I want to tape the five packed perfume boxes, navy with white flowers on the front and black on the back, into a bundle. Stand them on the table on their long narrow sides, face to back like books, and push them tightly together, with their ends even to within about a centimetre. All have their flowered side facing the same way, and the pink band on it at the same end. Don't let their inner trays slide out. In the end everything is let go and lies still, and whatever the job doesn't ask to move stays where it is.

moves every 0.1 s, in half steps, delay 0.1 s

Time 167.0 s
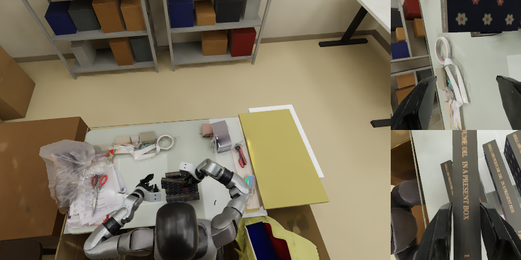C557 R480749331439577483514532594023e540716315 L444750337532561572488578439056e405716265

R515502456508488501490e531492482 L520518446477508480492
R513506451506486501490 L522522449479508481495
R508508447508484501490 L524528449483506481494
R511508451510486499490 L525530451485504482500
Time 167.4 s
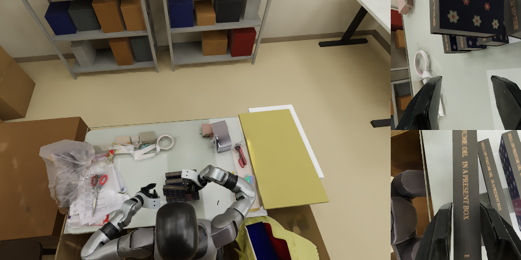C557 R483750323440578483507526596023e545715311 L447754327542567561492569428046e405715260

R511512453514486502490 L524532449485502482494
R512516457516486500490 L524532447485502482500
R509524467518488501490 L525534443480502483493
R505530477518490499490 L522532447480500485495
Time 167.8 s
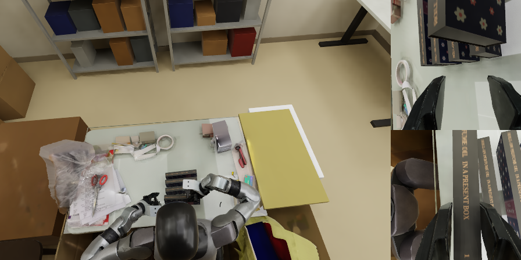C557 R485752315441579483498519598023e549717307 L451760318550568554498563422038e406715256

R504526486512494500490 L514524462484498487500
R503528494512494500490 L511518465479498489495
R504530501512496498490 L509516465477496491495
R504532501512496498490 L510518463473494490500e504504486
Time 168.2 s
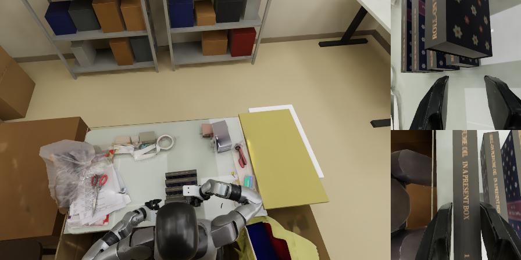C557 R485756313442580488493510599023e550718305 L454763312554569548501556417032e407715254

R504524501508498499490 L508512471479496491500e504504486
R504522501506498499490 L506508475481496491494
R504520501506500499490 L504506476483496493494
R504520501 L503504478483494493500
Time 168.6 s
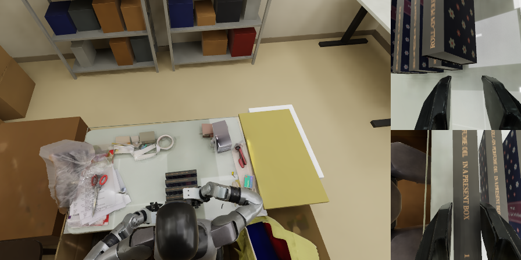C557 R485760313442581491491505599023e551719304 L455765308556572541505547412027e408716252

R504518501504500499490 L503504480483494493500
R504516501 L503504480482496495500
R504518499504500499490 L505504481484496496500
R504518499 L505504482485496494500
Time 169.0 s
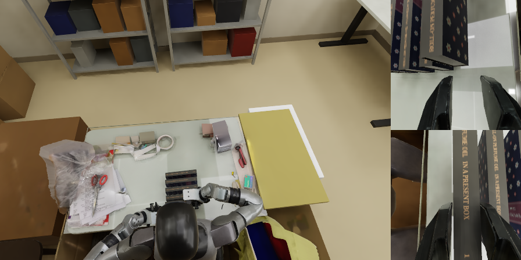C557 R485762313442581493490502599023e551720303 L455766306556574537507540409025e408715252

R504514499502500498490 L504504484487496494500
R504510499 L502504486488496496500
R505506497 L499504490492496497500
R504506499 L501502490494498497500
